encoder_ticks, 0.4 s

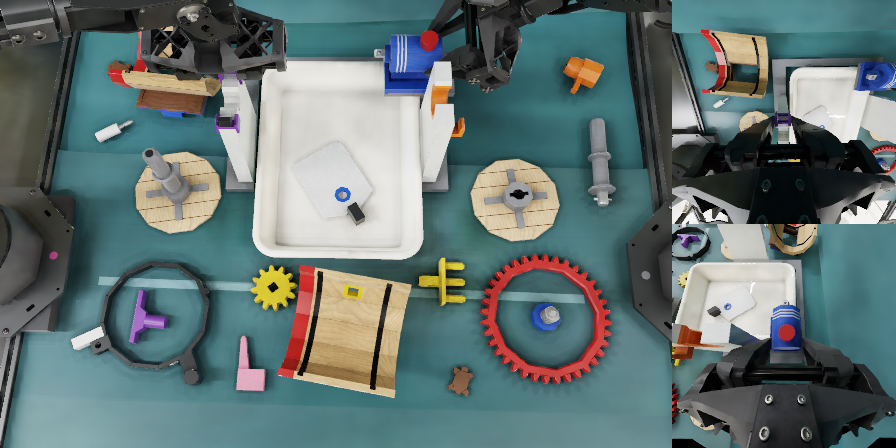R joints -52 12 27 63 38 -102, 281 -109 101, -1 71 -71, 100 2 1, 46. L joints 26 2 13 14 69 -70, 210 147 166, 25 0 -97, 2 -100 0, 27. Camera -176 0 785, 30 2 -95, 3 -100 -1
1454,2179,2359,2769,2479,891,46,2348,2073,2200,2202,2830,1255,27

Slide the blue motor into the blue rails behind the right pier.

1467,2182,2353,2772,2470,900,34,2348,2075,2200,2202,2828,1258,44
